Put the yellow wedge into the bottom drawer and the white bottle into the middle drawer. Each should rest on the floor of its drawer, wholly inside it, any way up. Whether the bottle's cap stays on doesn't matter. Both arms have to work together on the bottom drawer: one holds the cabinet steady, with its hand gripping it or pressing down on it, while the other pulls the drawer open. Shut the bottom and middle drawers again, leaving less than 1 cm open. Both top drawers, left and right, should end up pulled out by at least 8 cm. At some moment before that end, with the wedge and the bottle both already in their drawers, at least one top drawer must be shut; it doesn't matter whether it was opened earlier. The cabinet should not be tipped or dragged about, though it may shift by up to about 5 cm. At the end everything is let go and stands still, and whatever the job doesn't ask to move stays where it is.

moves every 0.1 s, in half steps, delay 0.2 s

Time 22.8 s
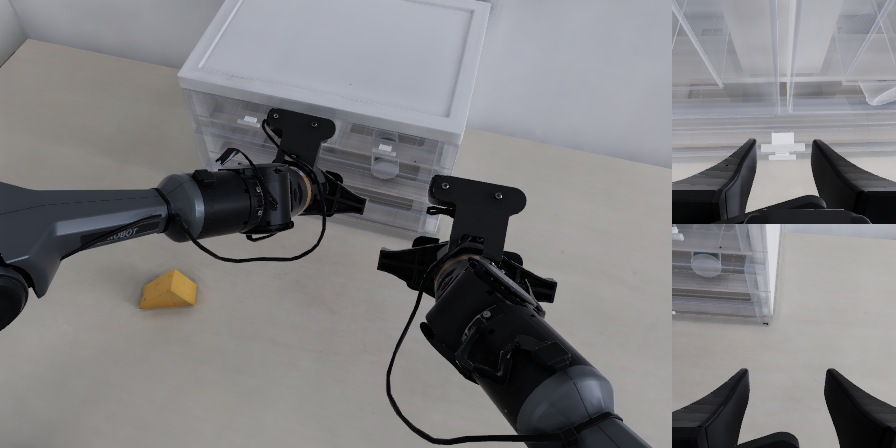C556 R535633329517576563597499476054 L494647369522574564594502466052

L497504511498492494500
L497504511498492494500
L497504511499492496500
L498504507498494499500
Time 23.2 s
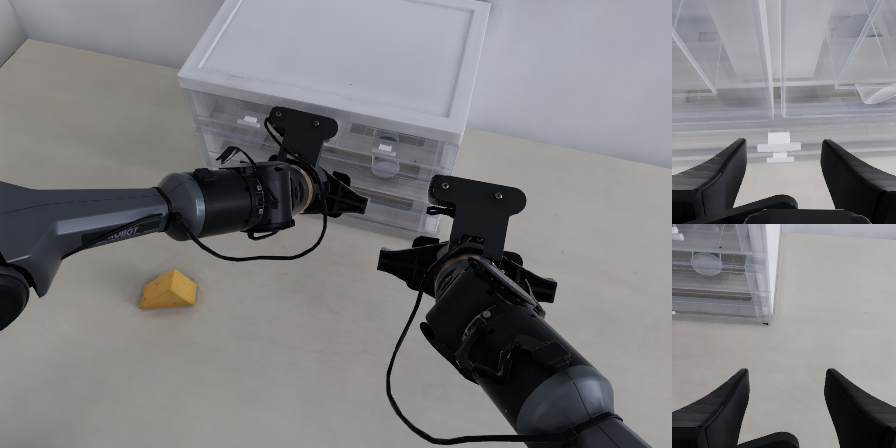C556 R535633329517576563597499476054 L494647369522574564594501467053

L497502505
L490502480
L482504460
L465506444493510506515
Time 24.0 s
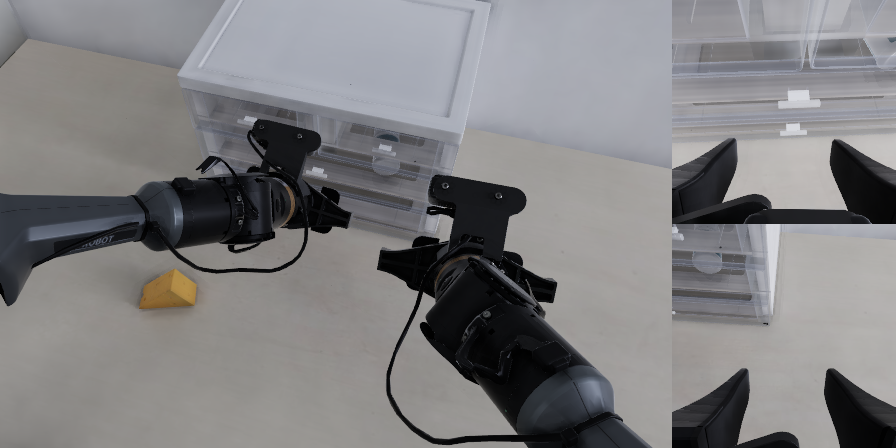C556 R535633329517576563597499476054 L487649362521579558592503462068

L446510460476538518500
L446510458474538518500
L441512455472538519500
L433514451472536519500
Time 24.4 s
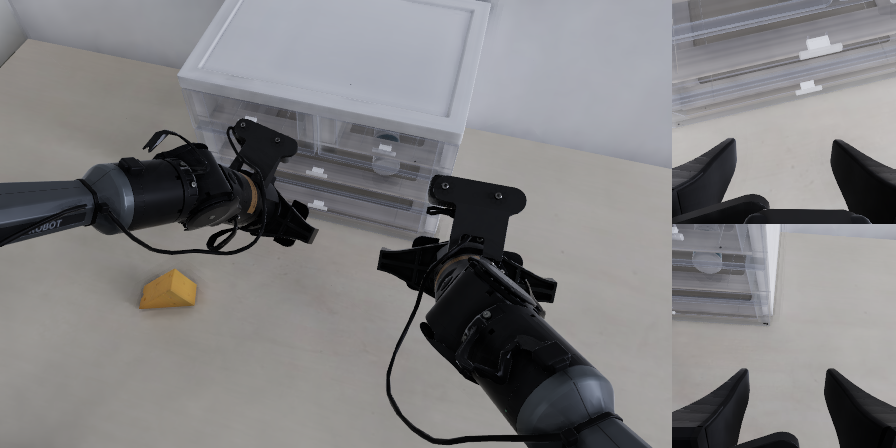C556 R535633329517576563597499476054 L478650358523587543583505445068

L431514450472538519500
L430514448475538516500
L430514448479540513500
L435514450488542501500
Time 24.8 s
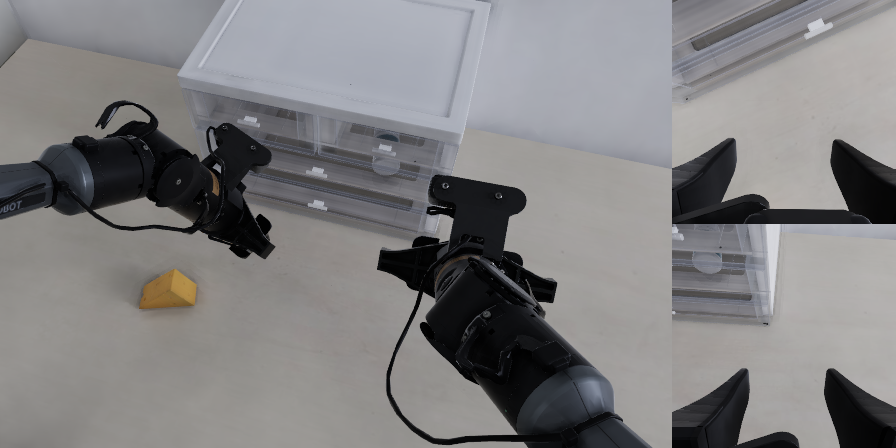C556 R535633329517576563597499476054 L465653352520595524569504427068

L440512453495544491500
L443510454500546485500
L447508462505546482500
L450506465507544481500
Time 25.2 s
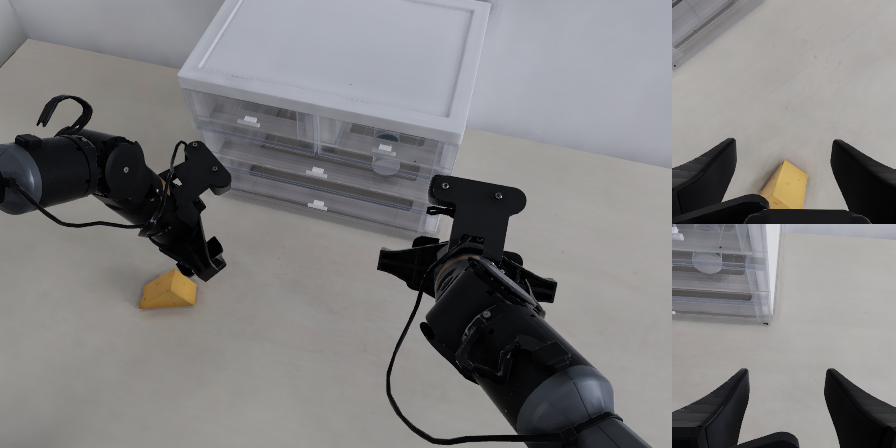C556 R535633329517576563597499476054 L455655346526596514553499415068

L457504467508540483500
L466502470506534486500
L474502470503528489500
L481502470499522490500
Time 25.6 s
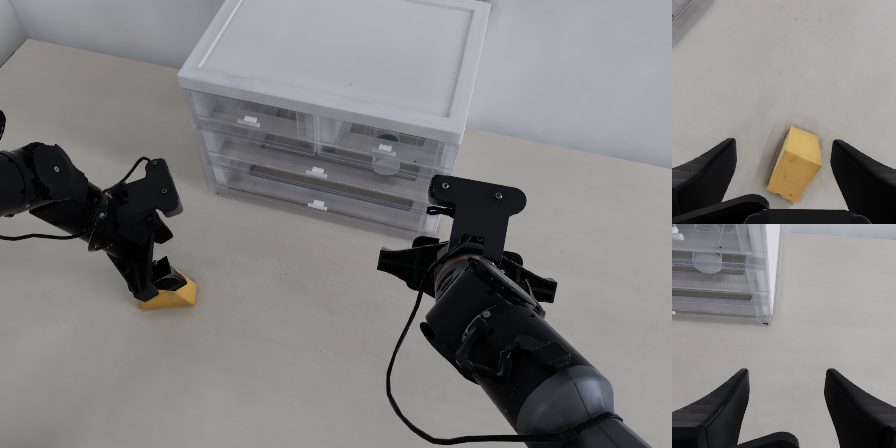C556 R535633329517576563597499476054 L445656343537592512532500405068

L487502470497518490500
L492500473497516490500
L494500473498514492500
L494502473498514492500
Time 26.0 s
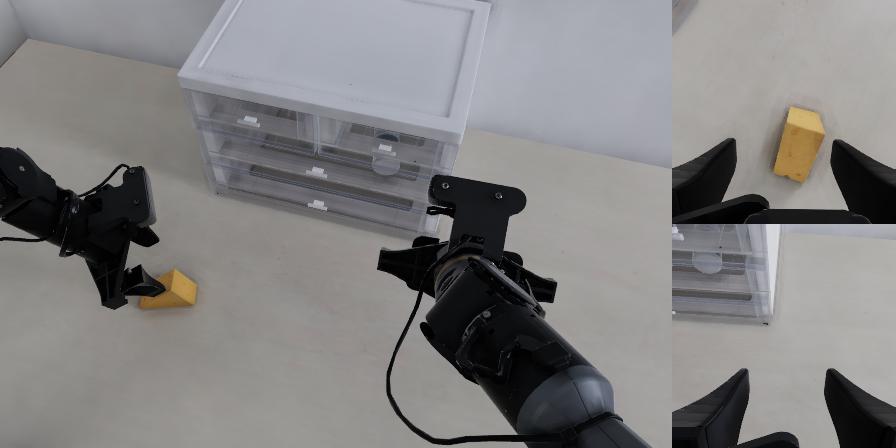C556 R535633329517576563597499476054 L441657342541591510524500403068

L494502473498512492500
L497500476498512492500
L504498478496508493500
L508498479496506495500
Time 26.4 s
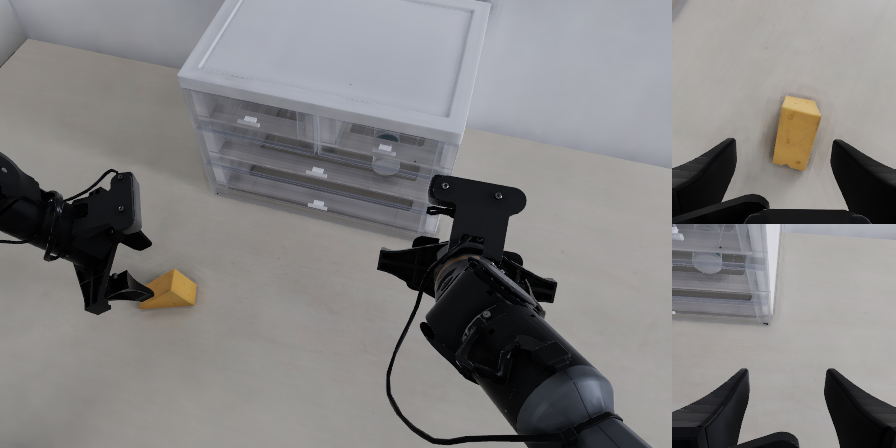C556 R535633329517576563597499476054 L438657340543590508518500402068

L511498480494504495500
L511500480494502495500
L511498482494502495500
L508498485
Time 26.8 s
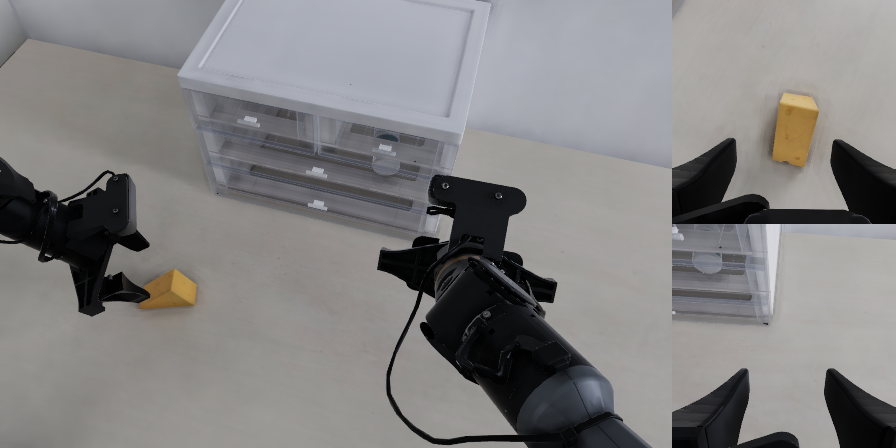C556 R535633329517576563597499476054 L438657339544590507517499402068

L506498492
L503498495
hold
hold
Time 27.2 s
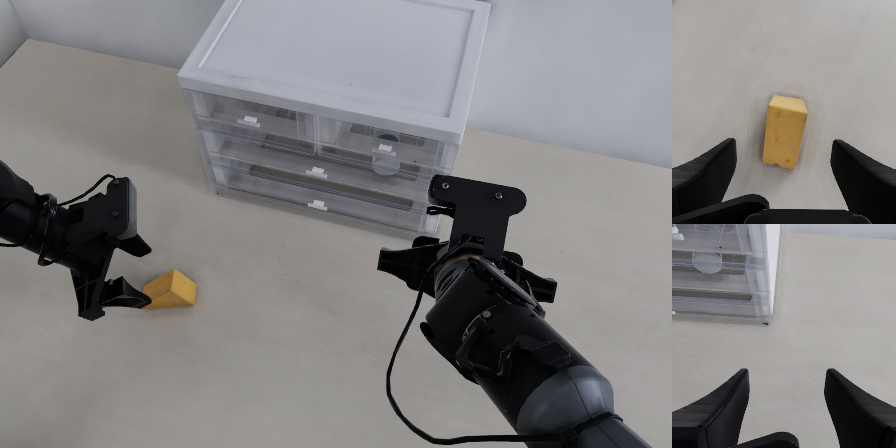C556 R535633329517576563597499476054 L439657338545589506517497402068

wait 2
L511518501
L520532503500502500500
L522540504
L516540506
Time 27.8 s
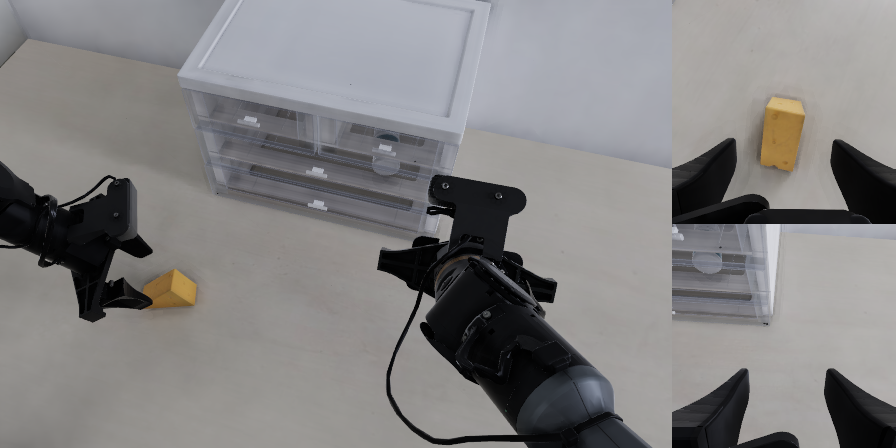C556 R535633329517576563597499476054 L440658338546589505516497401068

L512536507
L511532507
L508528506
L508526506
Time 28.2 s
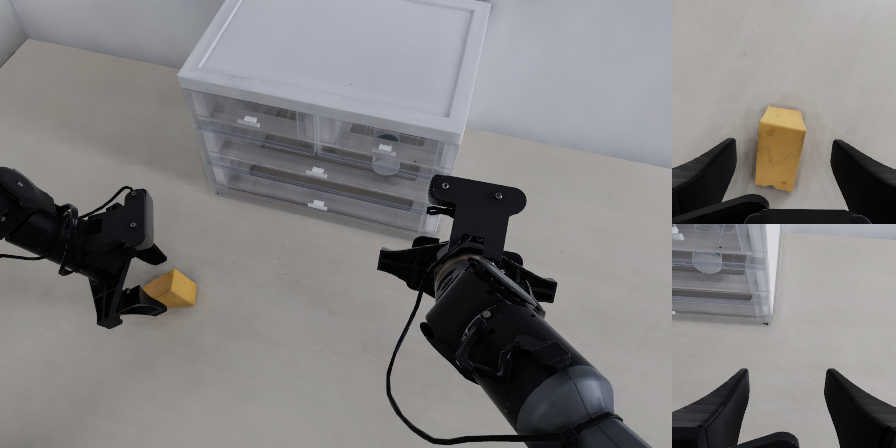C556 R535633329517576563597499476054 L443663338546588505516497401068

L507526504
L507526504
L505526503
L501520504501500504495
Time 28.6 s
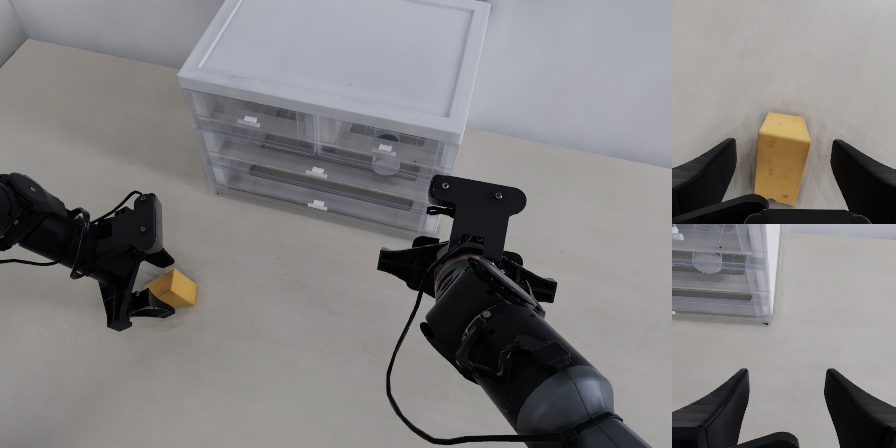C556 R535633329517576563597499476054 L445666338546588505516497401068

L499516502501500504495
L499512502501500502492
L498512501499500502492
L498512501499500502492
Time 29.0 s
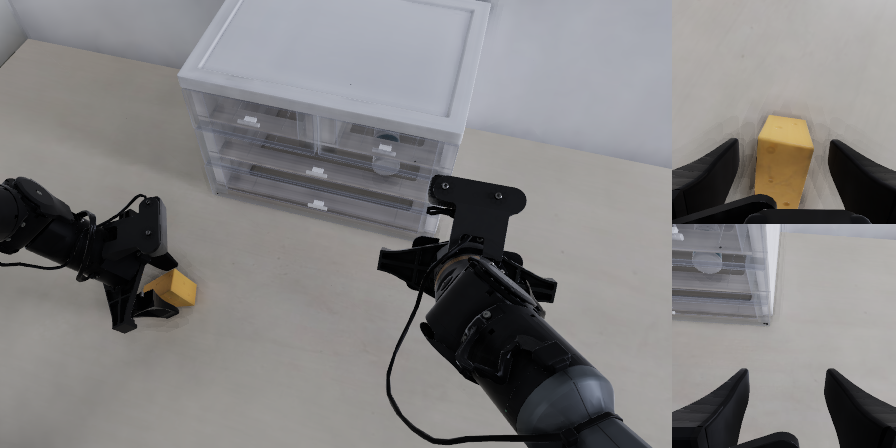C556 R535633329517576563597499476054 L445667339546588506516498401060

L498510501499500502492
L498508501501500502492
L498504501501500502492
L498502501501500502492
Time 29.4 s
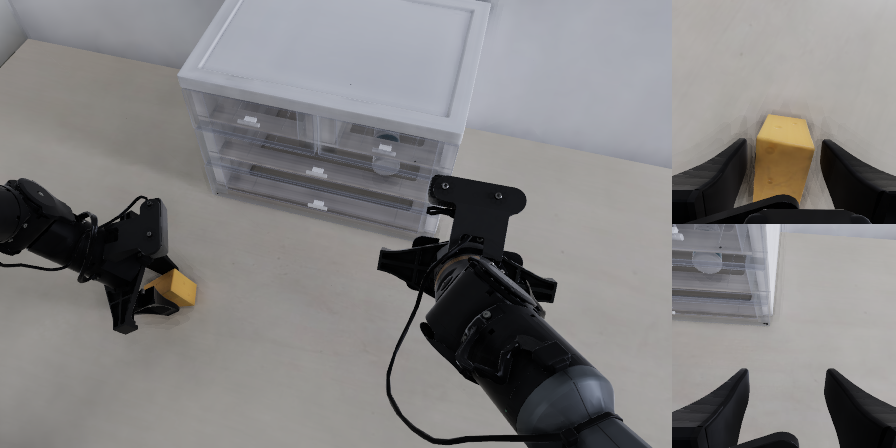C556 R535633329517576563597499476054 L445668339546589505516498401048

L500502500500500500492
L500502500500500500492
L500500500500500500492
L500500500500500500492
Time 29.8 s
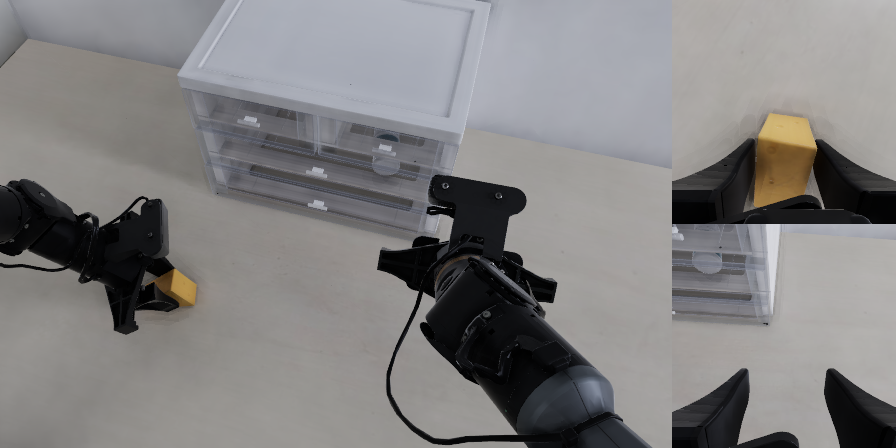C556 R535633329517576563597499476054 L445668339545589505516498401038

L500500500500500500492
L500500500500500500492
L500500500500500500492
L500500500500500500492
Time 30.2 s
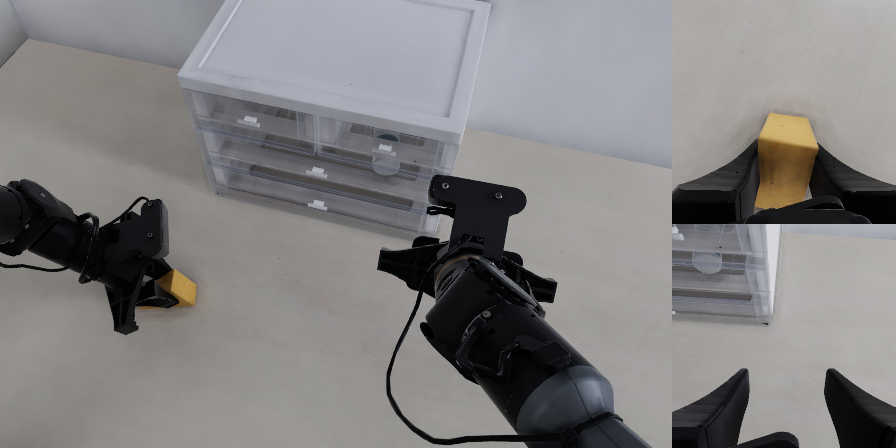C556 R535633329517576563597499476054 L445668339545589506516498401026

L500500500500500500492
L500500500500500500495
L500500500500500500495
L500500500500500500506
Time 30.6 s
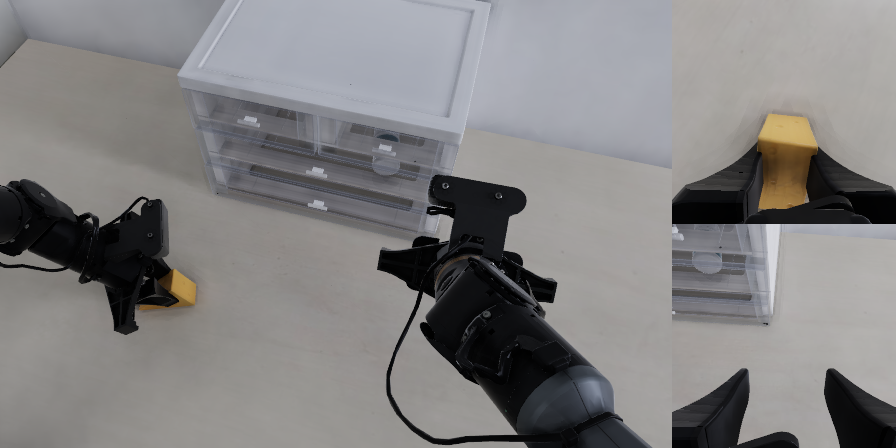C556 R535633329517576563597499476054 L445668339545589506516498401025

hold
hold
hold
R484512511 L500476500
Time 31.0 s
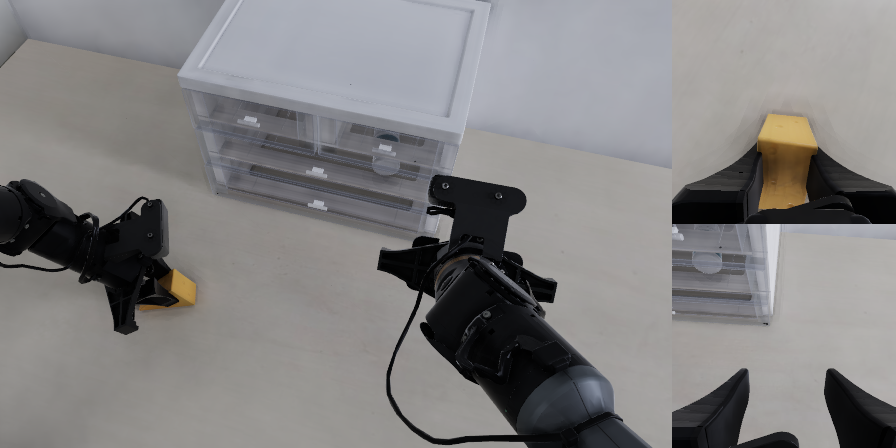C556 R535633329517576563597499476054 L445668339545589506516498401025

R467524522 L500454500
R448538536 L504428505500498500500
R436544544 L510410512501496498500
R431546548 L511402516501494498500
R450532536 L507428510
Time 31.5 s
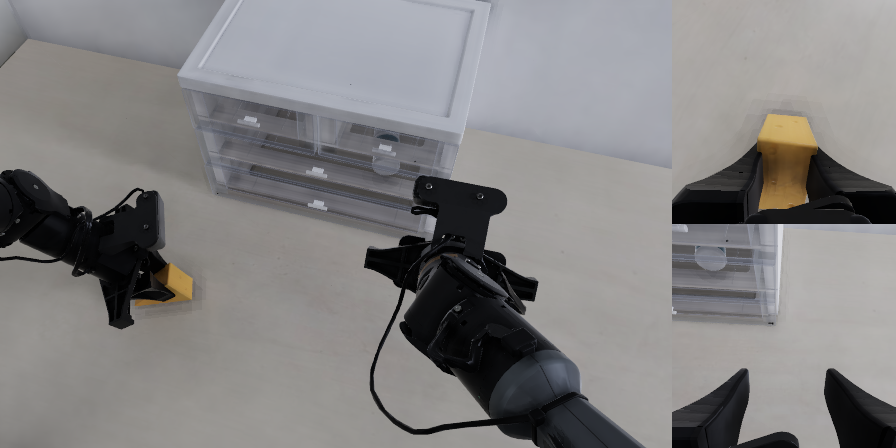C556 R530638333518576563597499474054 L445660339545589506518498402025

R450532536 L510430514501492498500
R443536540 L514424519503488497500
R433544547 L519410528505482496500
R450532534 L514432521505486496500
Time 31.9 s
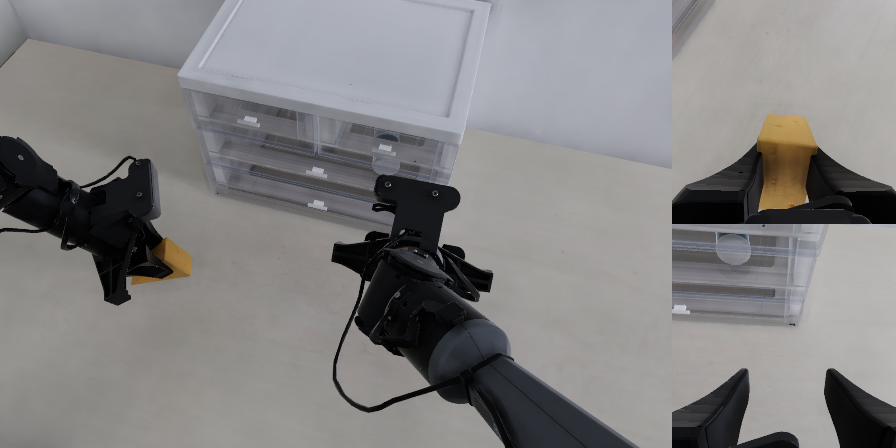C556 R522644338518576563597499474054 L447649342546588509522498403025

R450534534 L514432519503486497500
R444538537 L515424523503486497500
R436546544 L519408528505482496500
R452534529 L513430521505486496500
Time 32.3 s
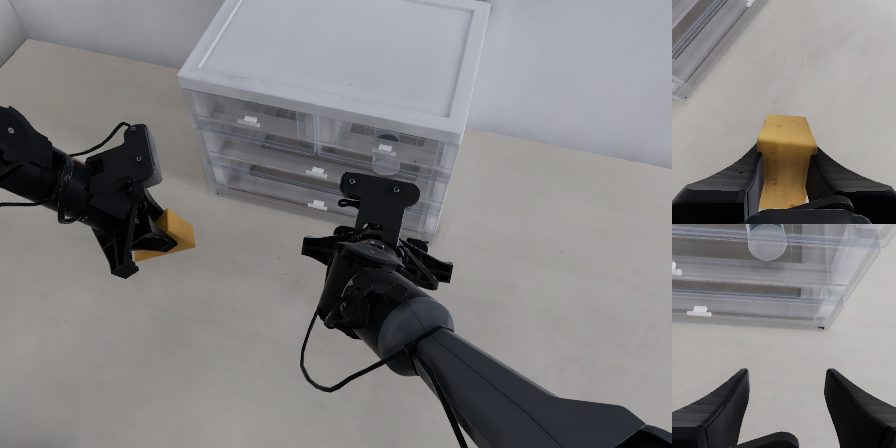C556 R514650344517576563597500475054 L450639346547587514531498405025

R454534528 L512430519503486497500
R448538534 L513424523503484497500
R440546543 L517410530505480496500
R456536528 L513430521505484496500
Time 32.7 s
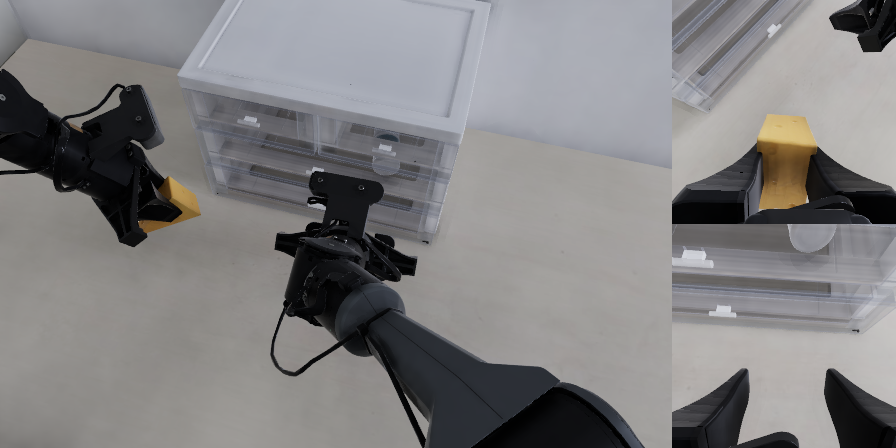C556 R506656350516575564597500476054 L453629350547586519539499408024

R454538526 L513430523505482496500
R446542530 L517426528505478496500
R438550537 L522414537507474496500
R455538524 L514438527505480496500
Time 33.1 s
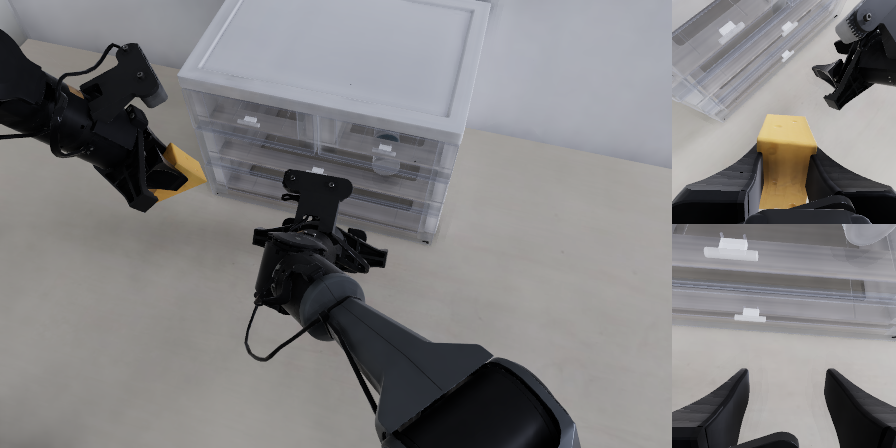C556 R497663357517575564597499475054 L456617355546585526550499413024

R473524508 L518446532503478497500
R487510500 L523448543503472495500
R494506500 L523448543505470494500
R496506499 L527456550507464494500
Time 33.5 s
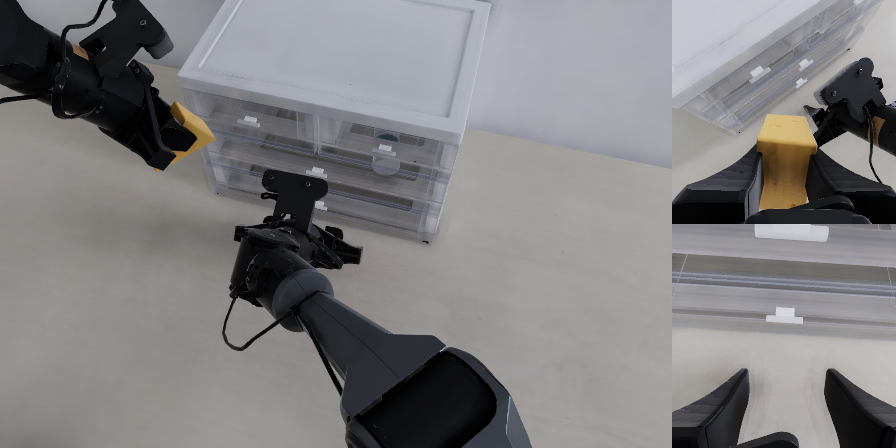C556 R493666359517575564597499475054 L460609360545583532559500419024

R495508497 L532464559508460493500
R495506497 L537472575510454491500
R495504497 L538476585512452490500
L535482590512460490500
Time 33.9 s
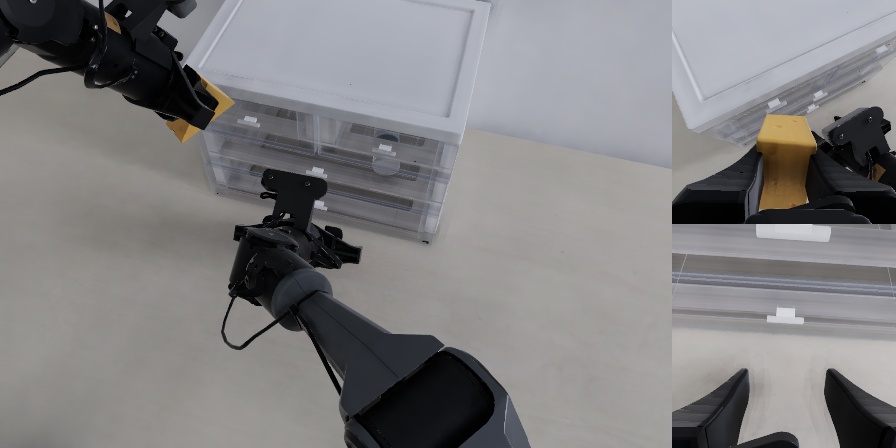C556 R493667359517575563597499475054 L465605368539582542574499433024

L533484590512470492500
L526484582511480495500
L521484571509488495500
L513484559508494498500
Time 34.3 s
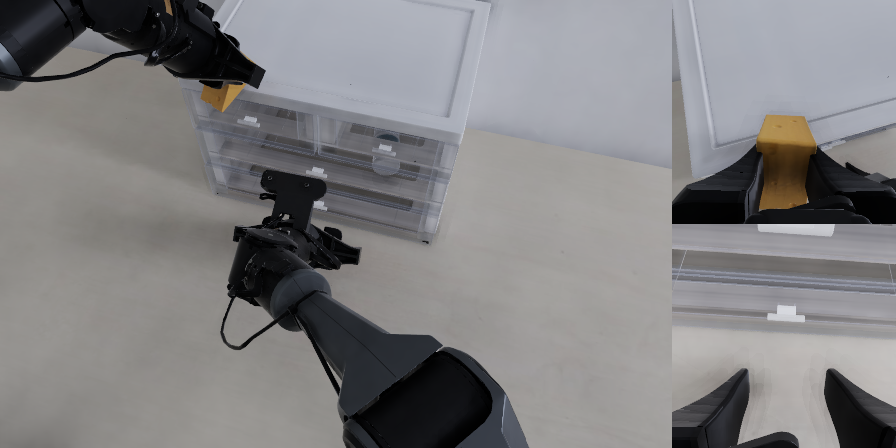C556 R492667358517575563597499475054 L472606382533579551585498448024

L508488548506496498500
L501490539
L500488534
L496486528
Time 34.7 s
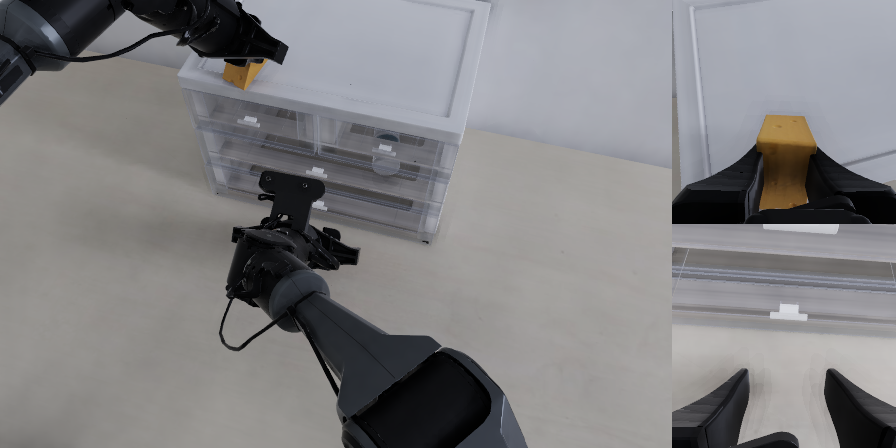C556 R492667358517575563597499476054 L476607389533578552586498448024

L493486527
L493488525
L493488525
L495488525
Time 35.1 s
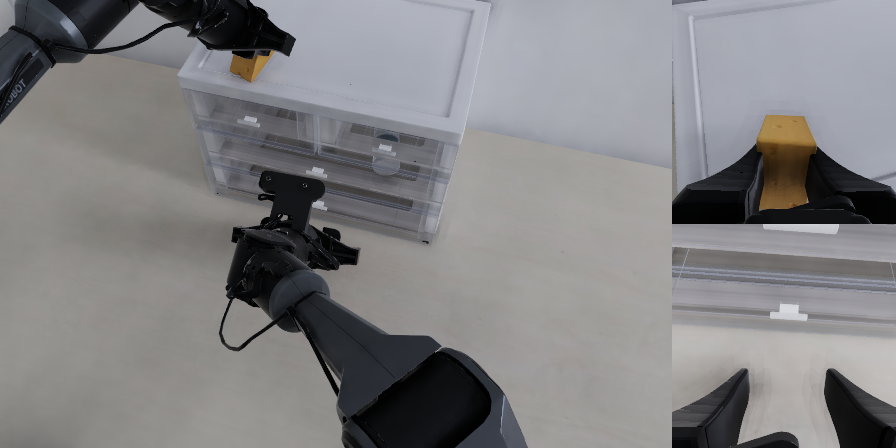C556 R492667358517575563597499476054 L477607392533578553586498449024

L493486519
L491484511
L490484507
L490484507
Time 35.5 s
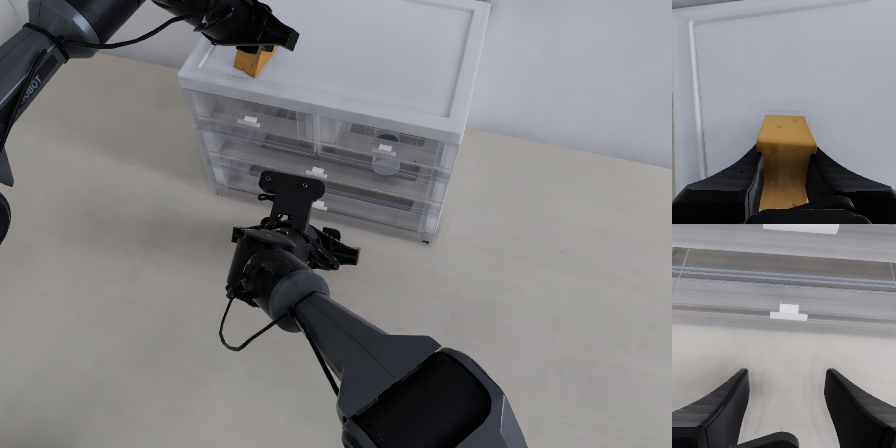C556 R492667358517575563597499476054 L477608394533579552586498449024

L490484507
L490484507
L492484507
L495488504
L496492501
hold
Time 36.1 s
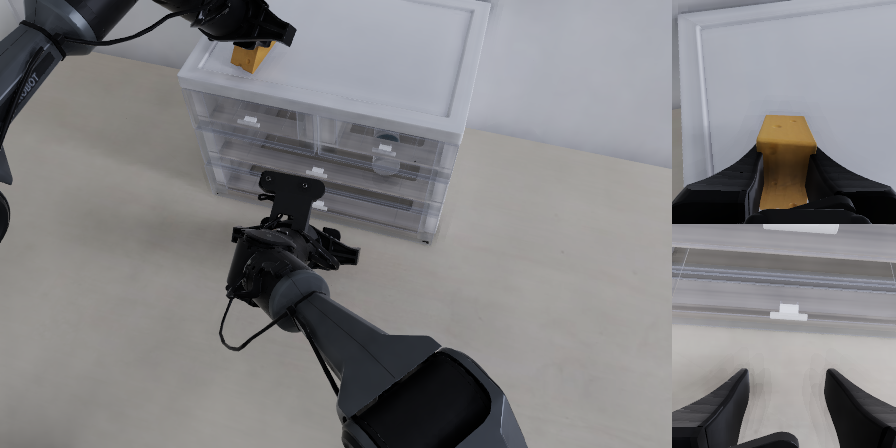C556 R492667358517575563597499476054 L476606395533578554586498450024

hold
R509504529500500500495 L498510501
R515508558500500500495 L500522500
R520510559 L500522500
R523508549 L501512502502500499526
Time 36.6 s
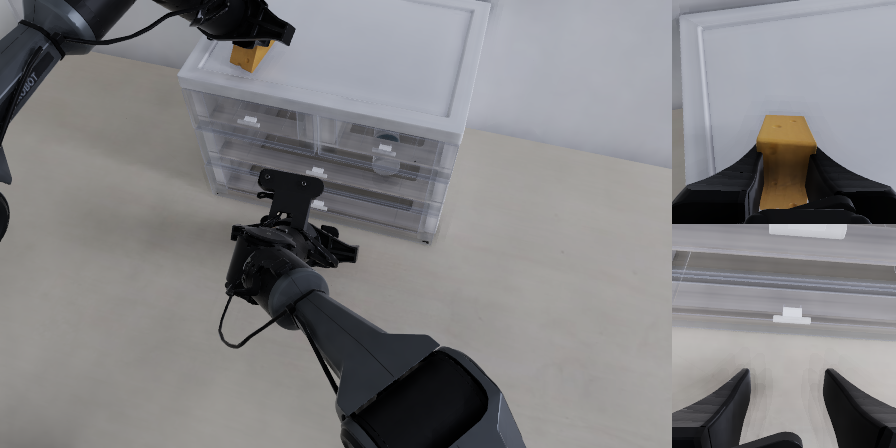C556 R492668364516575564597499476050 L476608395533578553586498450024

R518504540 L501504502502500499526
R512502526500500500495 L501504502502500499514
R508500512500500500495
R506500505500500500492
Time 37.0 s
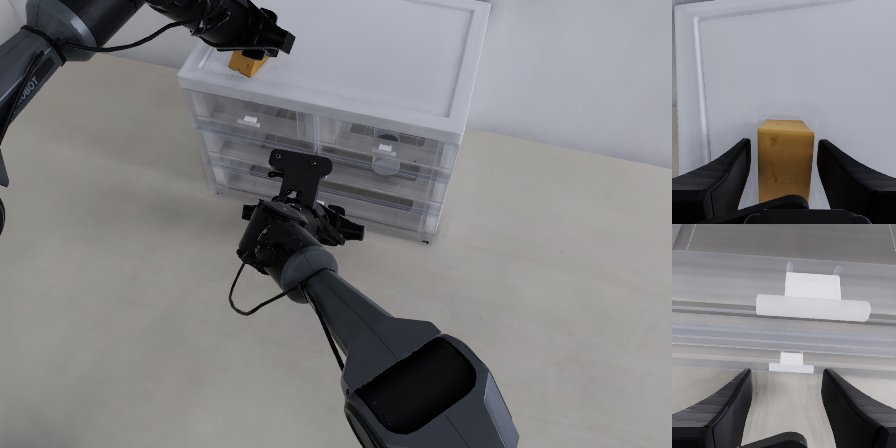C556 R494669370517575564597499476047 L476609395533578553586498450049

R503498503500500500492
R503498503500500500492
R503500503500500500492
R503500503500500500492
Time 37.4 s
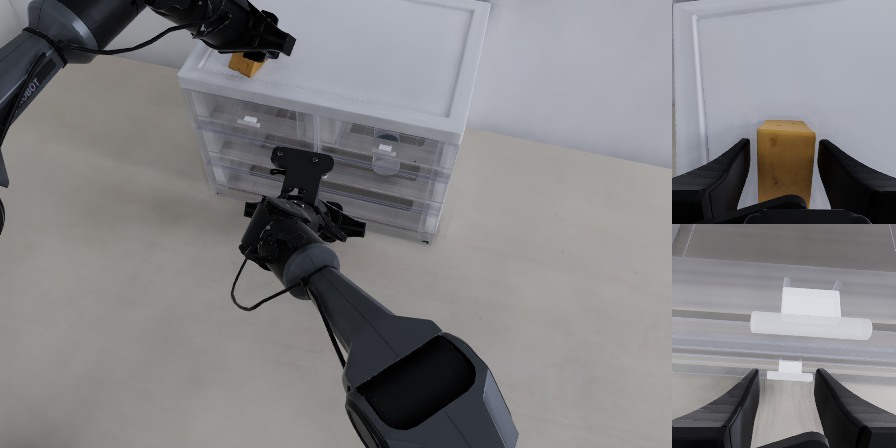C556 R494669370517575564597499476036 L476610395533578554586498450049

R502500501500502500492
R502500501500500500492
R502500501500500500492
R501500502500500500495
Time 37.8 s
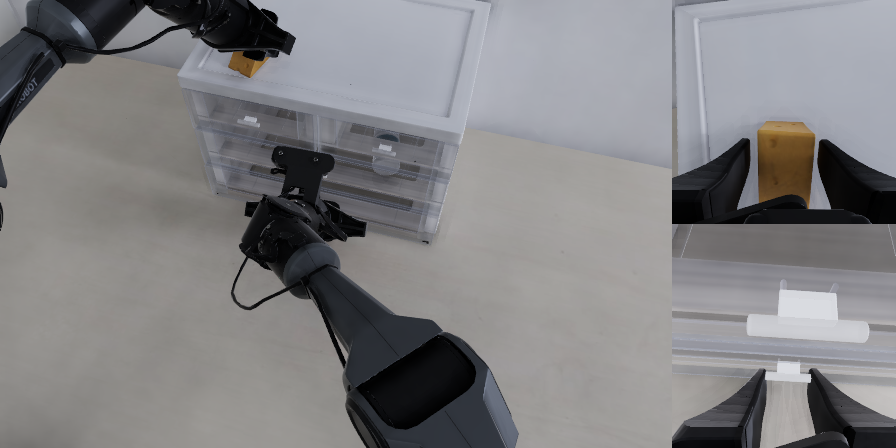C556 R495669370517576563597499476029 L476609395533578554586498450049

R502500501500500500495
R502500501500500500506 L500516500
L500530500
L500536500
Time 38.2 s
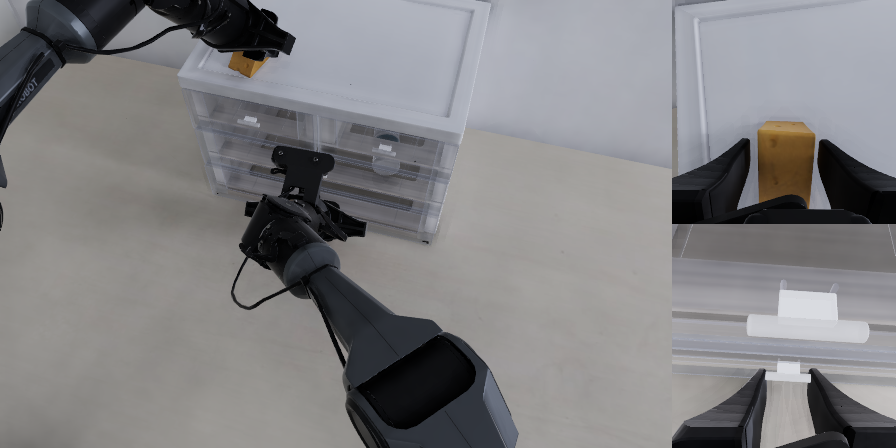C556 R495669370517576563597499476029 L476611395533578554586498450049

L500524500
L500522500
L500530500
L499534498
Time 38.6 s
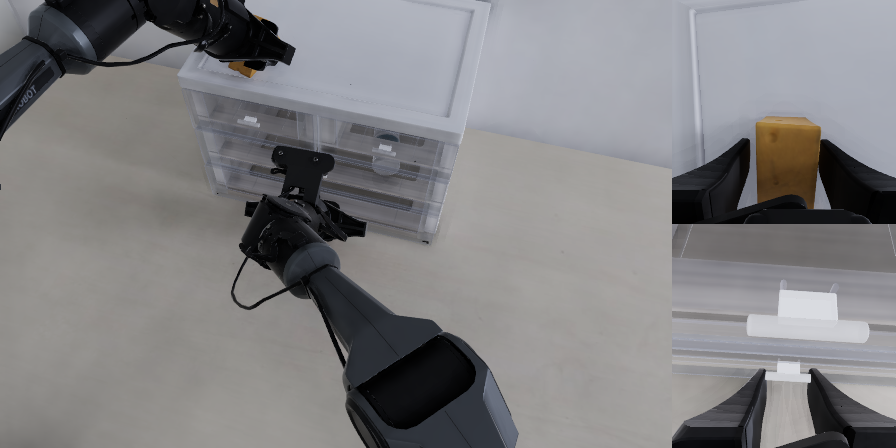C556 R495669370517576563597499475029 L476612395533576555586499450049

L499540498495500504500
L499546496493500504500
L499550496491500505500
L498552494489500505500
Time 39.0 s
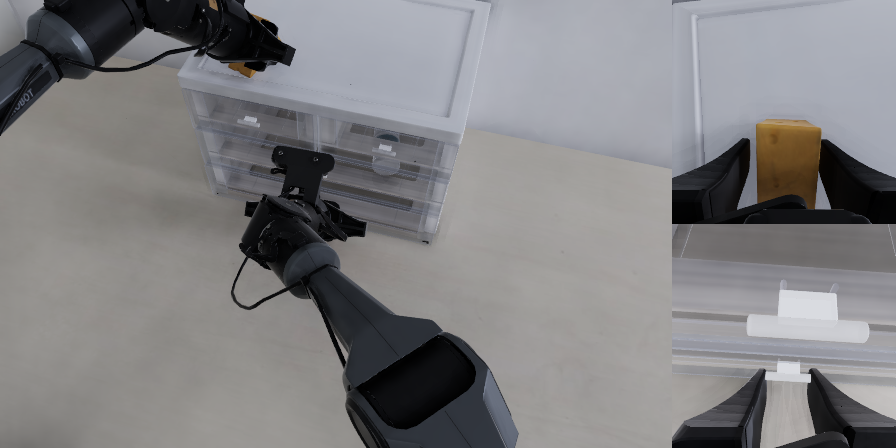C556 R495669370517576563597499476029 L476612396534574558586499450049

L498552494489500505500
L498552492487500506500
L498552492487500506500
L497552490487500506500
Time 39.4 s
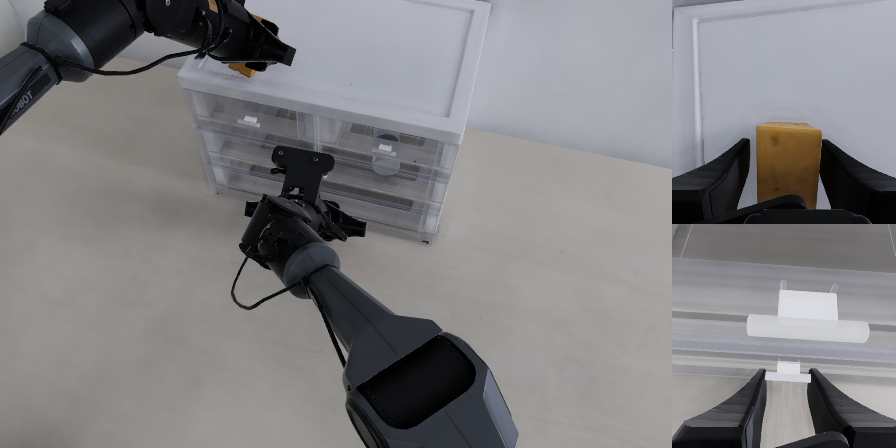C556 R495669370517576563597499476029 L476612396535573559586499450049

L497552490487500506500
L497552490485500506500
L498550492485500506500
L497550490485500506500
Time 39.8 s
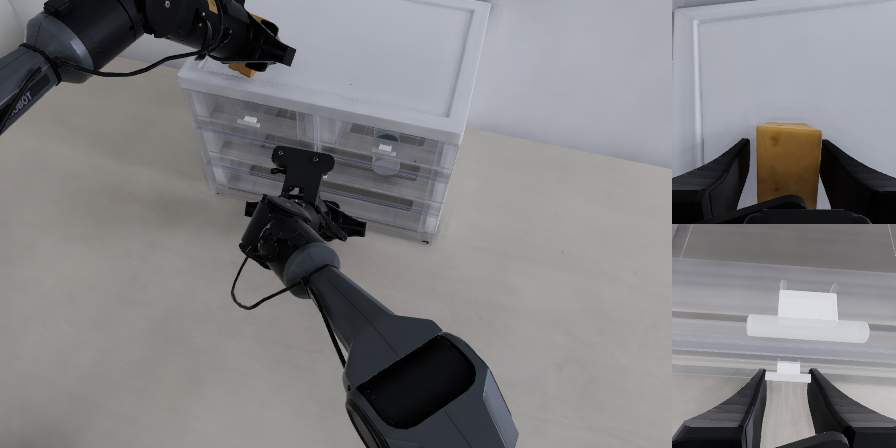C556 R495669370517576563597499476029 L476612396535573559586499450049

L497548490487500506500
L498546492487500506500
L498554492488500508500
L498560492488500508500
L496564493487500506500
L495564491485500506500
L495562491486500508500
L495564489484500509500
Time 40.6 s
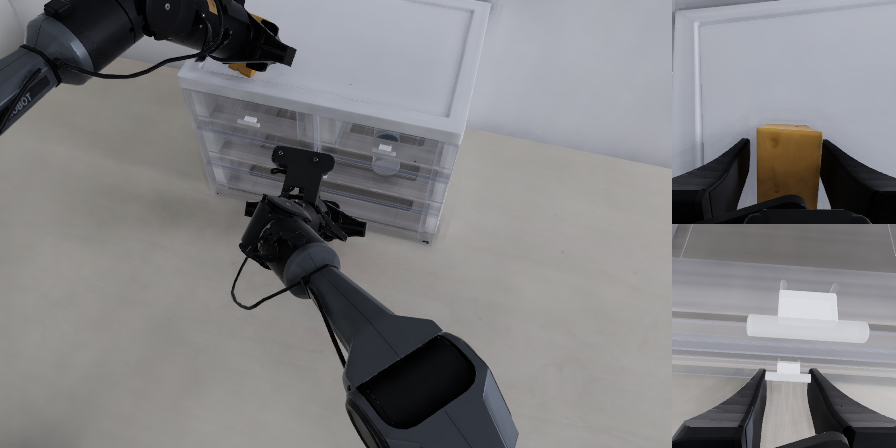C556 R495669370517576563597499476029 L476612396536572560587499450049

L495564489484500509500
L495564489484500509500
L495564489484500509500
L495562489484500509500
L495562489484500509500
L495564489484500509500
L495564489484500509500
L495564489484500509500
R495500483 L495564489484500509500
R490500465 L495564489484500509500
R484502438 L495564489484500509500
R475502416 L495562489484500509500
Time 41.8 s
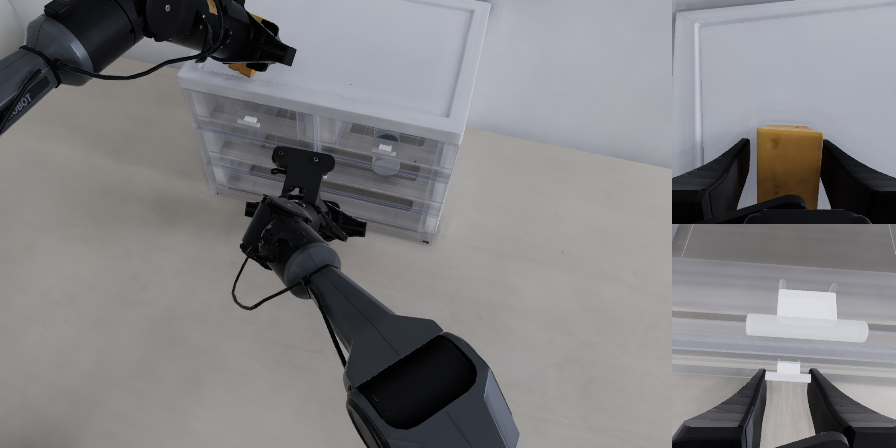C556 R495669369516575564597500476029 L476612397536571560587499450049

R477502423 L495564489484500509500
R477500421 L495564489484500509500
R476500413 L495564489484500509500
R479500421 L493564490484500509500
